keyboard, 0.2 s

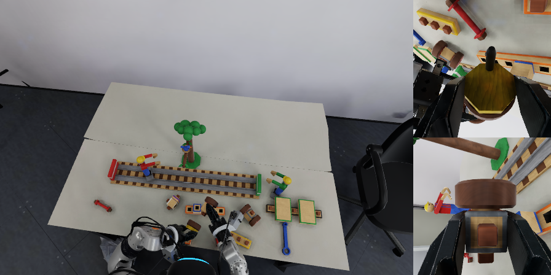R 26 954 239, -40 25 88, 34 93 -12, 31. L -44 965 161, 63 72 29, -76 48 45, 43. Camera 1073, 1 87 49, 100 -1 0

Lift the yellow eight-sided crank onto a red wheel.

R> x31 L> d6 f1 w3 i2 e1 j1 x43
